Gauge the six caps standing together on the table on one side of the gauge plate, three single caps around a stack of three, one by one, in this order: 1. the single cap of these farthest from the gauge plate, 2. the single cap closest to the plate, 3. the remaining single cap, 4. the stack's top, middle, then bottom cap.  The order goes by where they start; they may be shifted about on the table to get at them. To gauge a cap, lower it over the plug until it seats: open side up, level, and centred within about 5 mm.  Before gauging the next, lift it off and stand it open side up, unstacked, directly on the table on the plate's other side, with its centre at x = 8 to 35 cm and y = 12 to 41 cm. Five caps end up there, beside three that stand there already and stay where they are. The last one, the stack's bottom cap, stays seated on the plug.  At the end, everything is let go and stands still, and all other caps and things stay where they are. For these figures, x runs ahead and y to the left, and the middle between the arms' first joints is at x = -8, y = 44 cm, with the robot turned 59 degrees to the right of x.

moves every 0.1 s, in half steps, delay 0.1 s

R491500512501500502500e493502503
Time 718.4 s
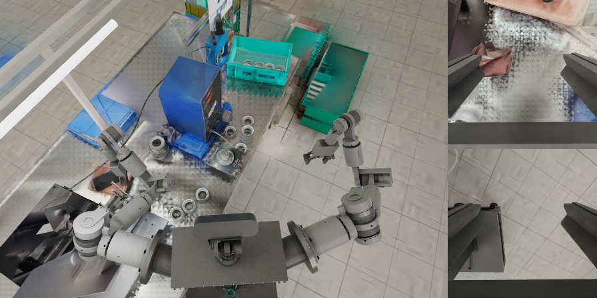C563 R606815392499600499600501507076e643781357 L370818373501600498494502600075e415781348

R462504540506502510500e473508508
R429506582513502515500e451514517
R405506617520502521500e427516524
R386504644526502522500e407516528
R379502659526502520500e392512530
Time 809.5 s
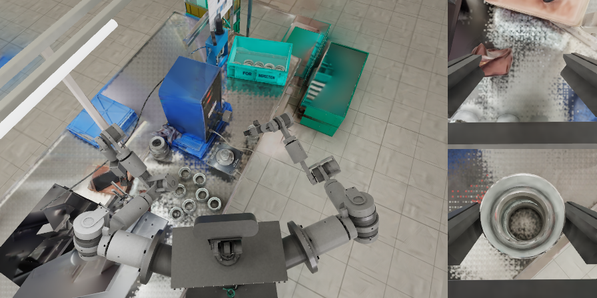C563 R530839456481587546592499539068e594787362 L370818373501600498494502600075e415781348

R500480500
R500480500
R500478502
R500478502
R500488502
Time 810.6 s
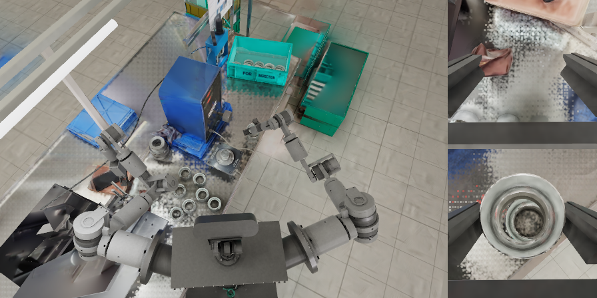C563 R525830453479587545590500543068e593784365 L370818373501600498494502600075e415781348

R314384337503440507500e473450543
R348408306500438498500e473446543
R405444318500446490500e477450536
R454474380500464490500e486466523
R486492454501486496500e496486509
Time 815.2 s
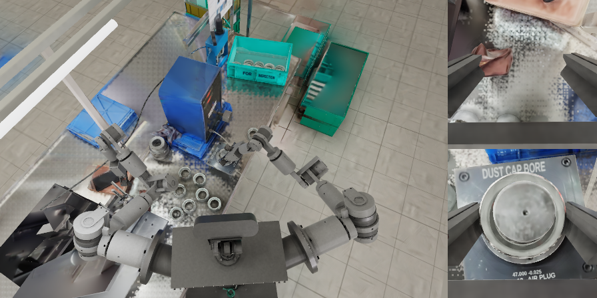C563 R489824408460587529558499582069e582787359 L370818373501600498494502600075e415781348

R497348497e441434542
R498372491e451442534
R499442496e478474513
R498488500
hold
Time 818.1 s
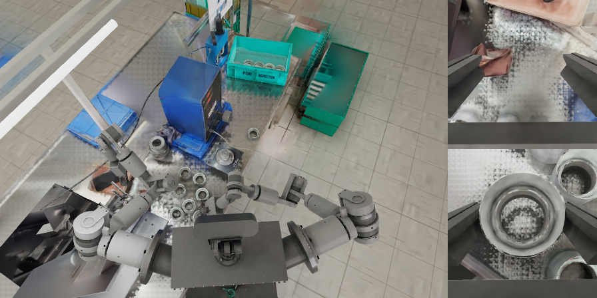C563 R459839326451587494486499599069e568797338 L370818373501600498494502600075e415781348

R500524500
R500524500e511498513
R502526500e512496517
R501522502
R500522500
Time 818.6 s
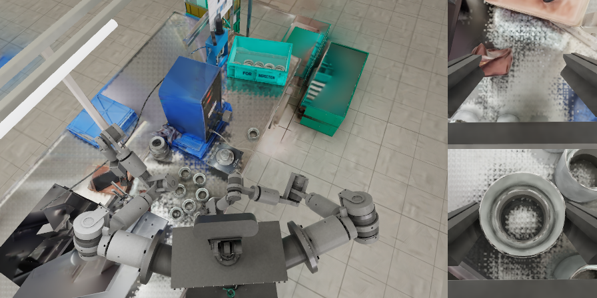C563 R458845326451587493485499599069e570798339 L370818373501600498494502600075e415781348

R500520500
R500516500
R500508500500502500514e503496513
R500502500500502500506e501494515
hold
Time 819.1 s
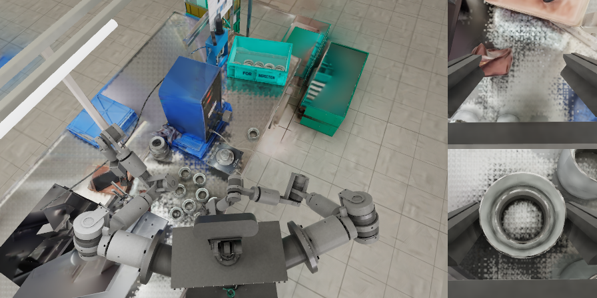C563 R458848326450587494487500599071e572798340 L370818373501600498494502600075e415781348

hold
hold
hold
hold
R500490500
R500480500
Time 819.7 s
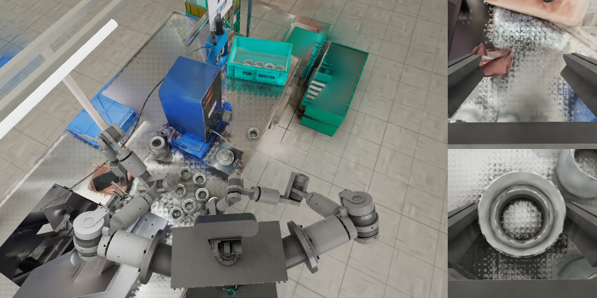C563 R458848326451587494487499599073e572797341 L370818373501600498494502600075e415781348

R500476500
R500474500
R500474500e491484522
R498474500e492482525
R498474500
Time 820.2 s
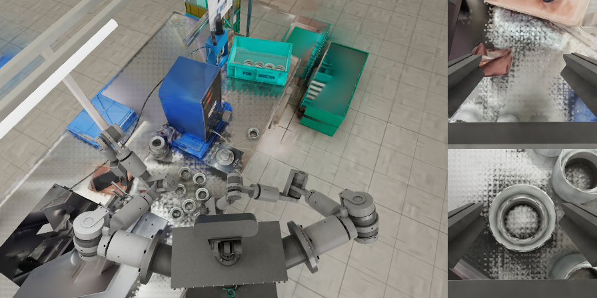C563 R458841326450587494487500599073e570795343 L370818373501600498494502600075e415781348

R500476500
R500486500
R500496500
hold
hold
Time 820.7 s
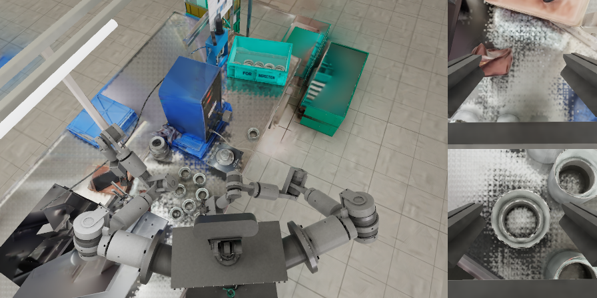C563 R458838326451587494487499599073e570793347 L370818373501600498494502600075e415781348

R513494522498502500500e512498511
R548476577496510499500e542492539
R591452638496520499500e579484566
R624430671500526500500e605474578
R639420668502526499500e612468575
R626426636504520499500e599466560
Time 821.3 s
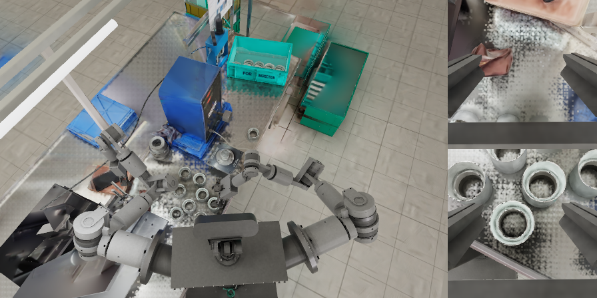C563 R479826354450587499501502600073e585790358 L370818373501600498494502600075e415781348

R585450584504512501500e568476534
R535480533e528490513
R507496506
hold
hold
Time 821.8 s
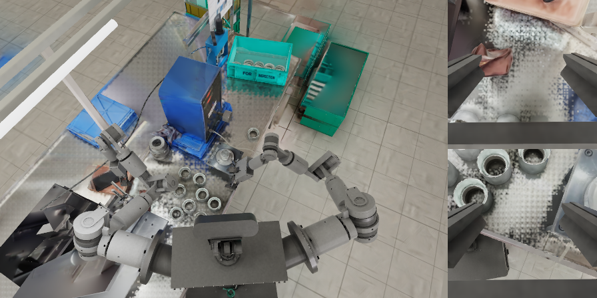C563 R493817370450587505509499600073e597785366 L370818373501600498494502600075e415781348

hold
R496496518501502502500e498500500
R490484568505508505500e496500499
R492470632506518510500e490500498
R505464682507526512500e489500495
R534474713508530508500e488500497
R569496724507532506500e486498497
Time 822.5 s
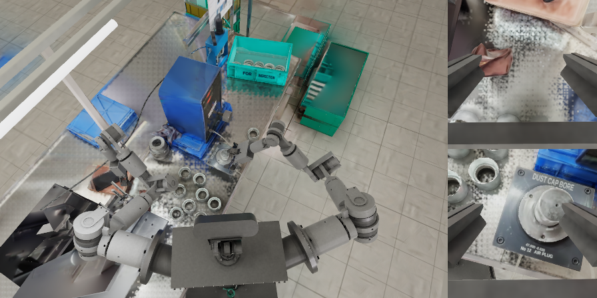C563 R493811401446582517522494597073e596785365 L370818373501600498494502600075e415781348

R600526712501530502500e489500495
R623558679497526497500e491498496
R629582635491522494500e492498498
R621596590487516493500e492498498
R599594552487508495500e494498499
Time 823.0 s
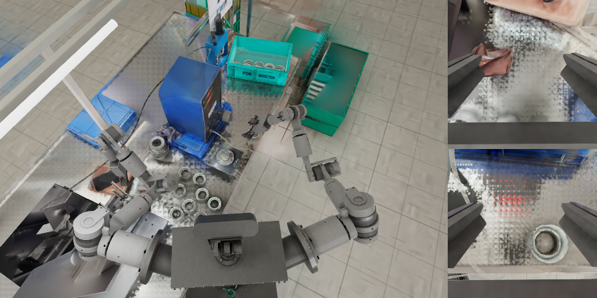C563 R522823448453584528543494590073e593785364 L370818373501600498494502600075e415781348

R569578522489504495500e498498500
R539548507493502496500e500500500
R514518501e498500500
R502504500
hold
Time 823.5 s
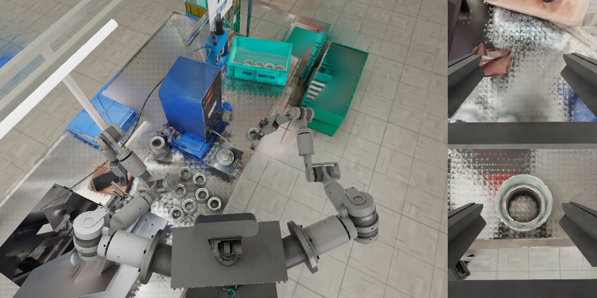C563 R535837452456587523545499589073e593785364 L370818373501600498494502600075e415781348

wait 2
R504510501
R506520501
R506524499
R506524499
R504524499
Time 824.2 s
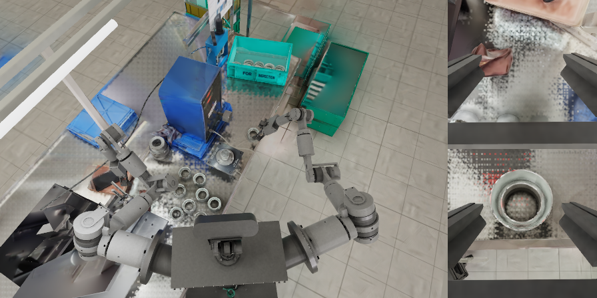C563 R536840453456587524545498589073e593785363 L370818373501600498494502600075e415781348

R503524497
R496520501
R488518506
R484512508
R481504510
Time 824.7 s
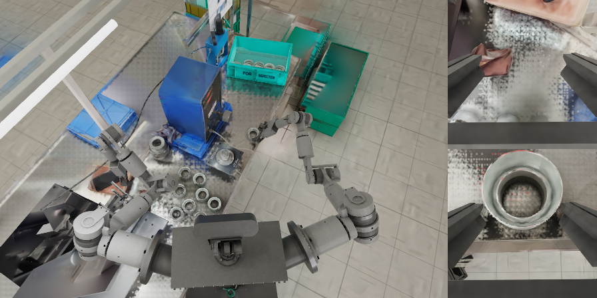C563 R535847453456587523545499589073e593786362 L370818373501600498494502600075e415781348

R486500507
R488502506
R488502507
R486502507
R491500504
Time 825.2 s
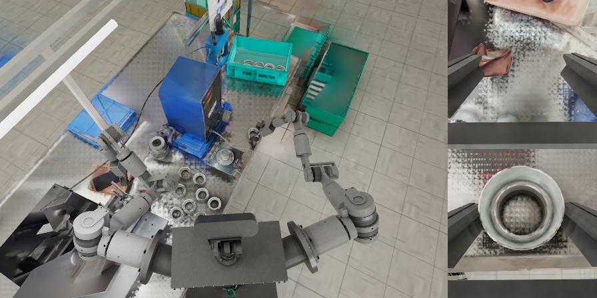C563 R532847455456587523546499589073e591784364 L370818373501600498494502600075e415781348

R498500501500500500495
R500500502500500500495
R500500500500500500495
R500500500500500500489
R500500500500500500495
